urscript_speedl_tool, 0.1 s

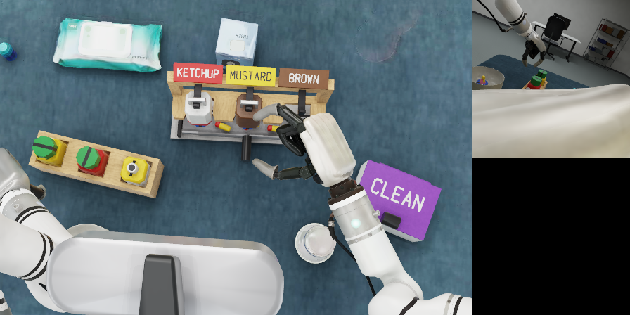R 36 868 186, -100 7 4, 1 -37 93, 59, tips -21 87 129, -33 141 146, -32 81 87, -42 81 67, -56 83 55. L -360 997 146, 18 98 12, -72 5 69, 42, tips -3 91 124, 13 132 146, 18 80 84, 35 78 77, 50 82 63. Camera 1124, 0 98 18, 100 0 0

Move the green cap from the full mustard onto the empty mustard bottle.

speedl(in_tool([0.000, 0.000, 0.000, 0.00, 0.00, 0.00]), a=5) # right
rq_move(96) # right
set_thumb([0.000, 0.000, 0.000]) # right
set_index([0.000, 0.000, 0.000]) # right
set_middle([0.000, 0.000, 0.000]) # right
set_ring([0.000, 0.000, 0.000]) # right
set_little([0.000, 0.000, 0.000]) # right
speedl(in_tool([-0.068, 0.068, -0.040, 0.17, -0.04, 0.72]), a=5) # left
rq_move(126) # left
set_thumb([0.000, 0.000, 0.000]) # left
set_index([0.000, 0.000, 0.000]) # left
set_middle([0.000, 0.000, 0.000]) # left
set_ring([0.000, 0.000, 0.000]) # left
set_little([0.000, 0.000, 0.000]) # left
